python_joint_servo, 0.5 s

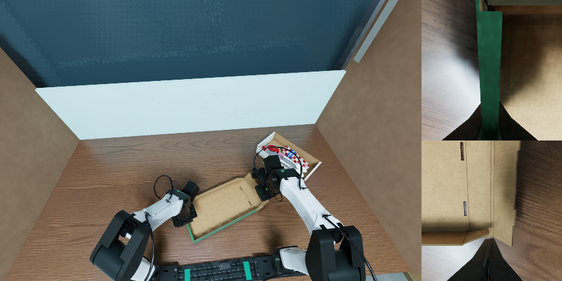R joints 2 79 54 -54 -2 -17, 264 -238 108, 20 5 -98, 32 -95 2, 0. L joints -33 93 47 -45 1 -52, 203 121 20, -1 1 -100, 35 -94 -1, 8. Camera -45 9 872, 65 -4 -76, -8 -100 -2
right.servo_j([0.033, 1.377, 0.948, -0.944, -0.042, -0.305])
right.gripper.move(0.000)
left.servo_j([-0.574, 1.620, 0.815, -0.787, 0.016, -0.916])
left.gripper.move(0.008)

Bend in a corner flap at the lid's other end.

right.servo_j([0.033, 1.378, 0.929, -0.956, -0.054, -0.329])
left.gripper.move(0.000)
